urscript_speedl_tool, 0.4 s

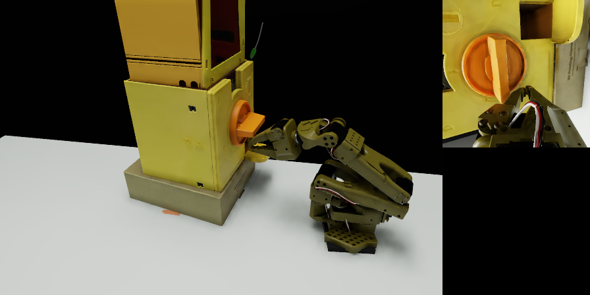R 42 288 520, -81 34 48, 28 94 -19, 0. Camera 446, -3 50 86, 100 5 0

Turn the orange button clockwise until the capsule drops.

speedl(in_tool([0.023, -0.077, -0.029, 0.27, 0.01, 0.01]), a=5)
rq_move(255)
